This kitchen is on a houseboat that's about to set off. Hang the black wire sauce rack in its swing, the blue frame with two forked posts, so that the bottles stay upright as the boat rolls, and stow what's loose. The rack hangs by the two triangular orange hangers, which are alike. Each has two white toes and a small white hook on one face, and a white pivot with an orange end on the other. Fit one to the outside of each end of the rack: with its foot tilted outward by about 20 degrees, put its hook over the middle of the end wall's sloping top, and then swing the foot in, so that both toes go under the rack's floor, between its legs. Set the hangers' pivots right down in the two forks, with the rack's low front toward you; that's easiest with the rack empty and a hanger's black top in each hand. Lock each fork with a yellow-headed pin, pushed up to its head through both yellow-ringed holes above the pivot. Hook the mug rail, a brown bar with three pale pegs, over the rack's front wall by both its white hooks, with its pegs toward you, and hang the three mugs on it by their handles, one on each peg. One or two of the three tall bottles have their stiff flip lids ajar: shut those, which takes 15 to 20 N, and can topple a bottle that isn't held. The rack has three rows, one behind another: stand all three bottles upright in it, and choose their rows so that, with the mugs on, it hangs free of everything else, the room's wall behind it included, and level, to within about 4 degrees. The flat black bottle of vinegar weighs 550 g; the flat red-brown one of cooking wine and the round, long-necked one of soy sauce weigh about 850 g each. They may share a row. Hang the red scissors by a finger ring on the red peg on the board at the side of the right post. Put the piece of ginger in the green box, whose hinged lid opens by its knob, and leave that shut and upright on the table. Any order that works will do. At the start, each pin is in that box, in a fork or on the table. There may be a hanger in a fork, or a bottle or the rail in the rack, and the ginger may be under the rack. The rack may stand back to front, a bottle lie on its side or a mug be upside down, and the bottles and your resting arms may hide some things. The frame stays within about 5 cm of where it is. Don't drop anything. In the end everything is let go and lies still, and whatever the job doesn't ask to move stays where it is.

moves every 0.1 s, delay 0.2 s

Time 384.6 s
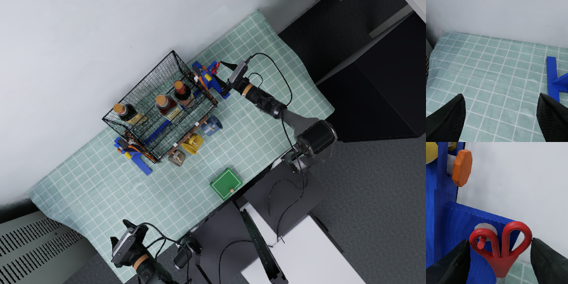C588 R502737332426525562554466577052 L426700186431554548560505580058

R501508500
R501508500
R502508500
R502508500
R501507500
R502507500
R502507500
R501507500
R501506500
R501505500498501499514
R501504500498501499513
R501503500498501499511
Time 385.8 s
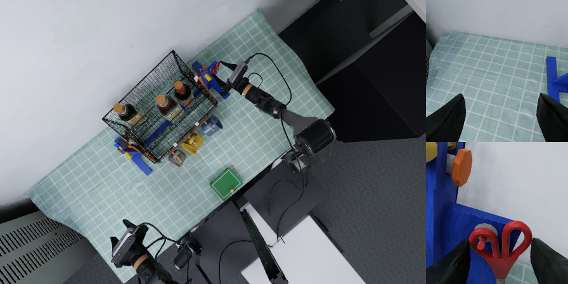C588 R502737332426525562554466577052 L426700186431554548560505580058

R500493499
R500486498502500502500
R500484498503499503500
R505481493503499503500
R511479489503499503500
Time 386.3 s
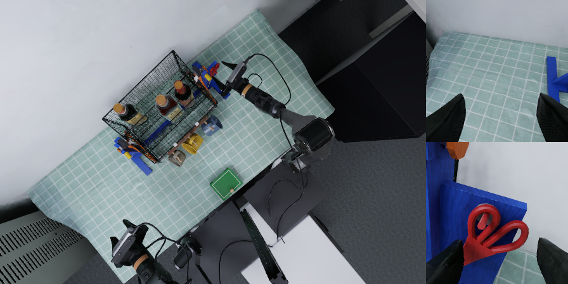C588 R503742332428531562553468578063 L426700186431554548560505580058

R519476482503499503500
R524474479503500503500
R533468486502505502500
R539462493501510500500
R551453501498517498500
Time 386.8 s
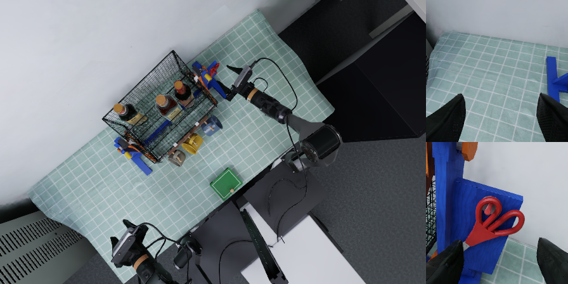C588 R509739327428531562554468578063 L426700186431554548560505580058

R561447504495523497500
R568446495490525499500
R569447486487525501500
R565452469485522504500
R562457457484520506500
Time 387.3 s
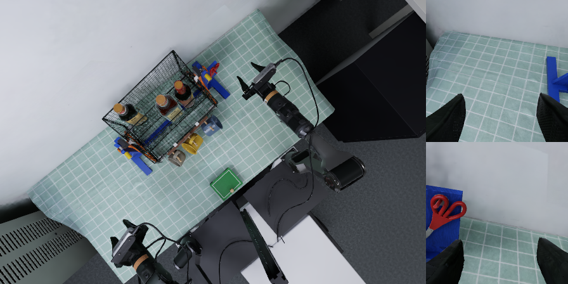C588 R533722325451543576572470563063 L426700186431554548560505580058

R553465444484515507500
R546471438485511507500
R532478446489506506500
R522483457492504506500
R511486476498501504500
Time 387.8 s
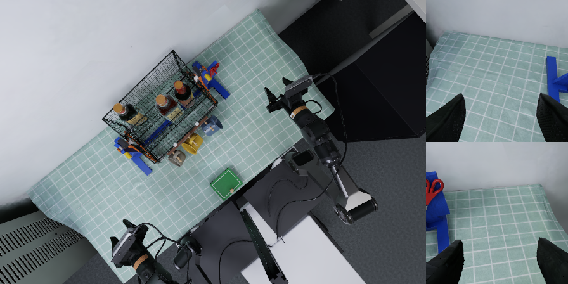C588 R552711307465559573585488551063 L426700186431554548560505580058

R505487489501501503500
R502487496504500502500
R502486498505500502500
R502486499505500502500
R501486499505500502500
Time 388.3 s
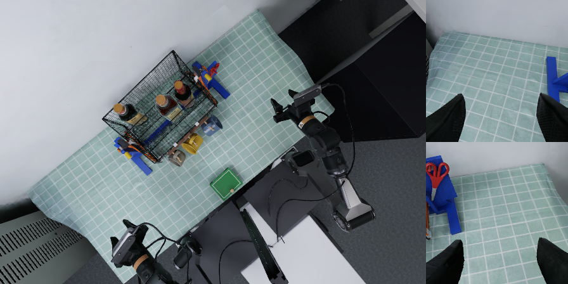C588 R556710299465564568586494550063 L426700186431554548560505580058

R501488500504501502500
R501493500503501501500
R501496501
R500498501
hold
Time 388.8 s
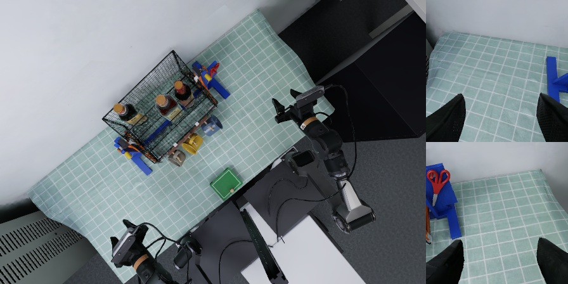C588 R556707299465562570587494549063 L426700186431554548560505580058

hold
hold
hold
hold
hold
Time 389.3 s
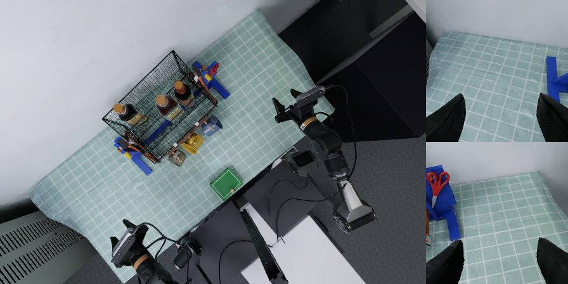C588 R556707299465561571587493549063 L426700186431554548560505580058

hold
hold
hold
hold
hold
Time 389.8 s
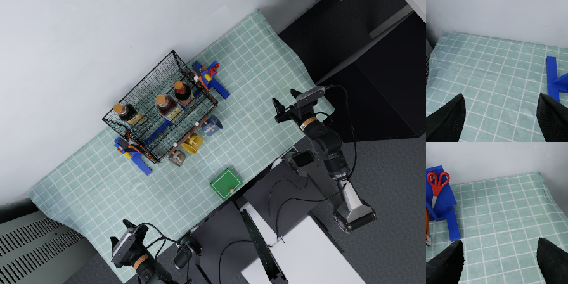C588 R556707299465561571587493549063 L426700186431554548560505580058

hold
hold
hold
hold
hold
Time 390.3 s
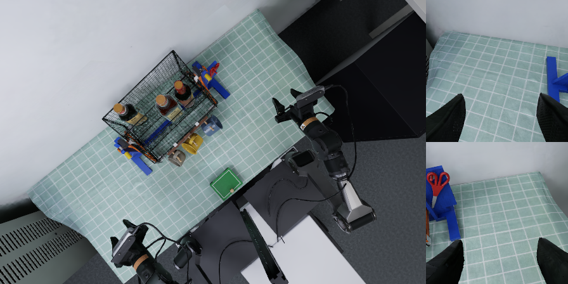C588 R556707299465561571587493549063 L426700186431554548560505580058

done
